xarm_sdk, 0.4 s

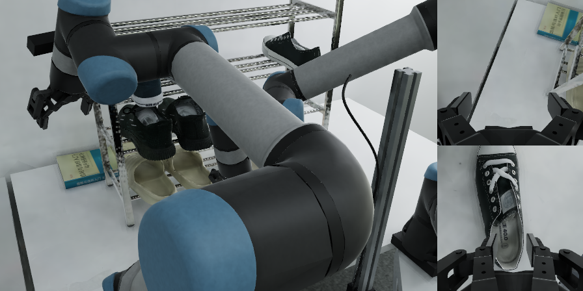R 217 135 153, 13 -25 -96, -70 -71 8, 34. L 311 493 401, 46 18 -87, 36 -93 0, 85. Camera -544 555 787, 79 -37 -49, -42 -91 0
right.set_servo_cartesian([217.4, 135.3, 152.8, 175.0, -15.4, -43.6])
right.set_gripper_position(337)
left.set_servo_cartesian([311.4, 492.9, 401.3, -179.7, -29.8, 20.9])
left.set_gripper_position(848)

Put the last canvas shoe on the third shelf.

right.set_servo_cartesian([183.9, 142.0, 117.2, 174.1, -18.7, -45.1])
right.set_gripper_position(339)
left.set_servo_cartesian([311.3, 492.9, 401.3, -179.8, -29.9, 21.0])
left.set_gripper_position(850)
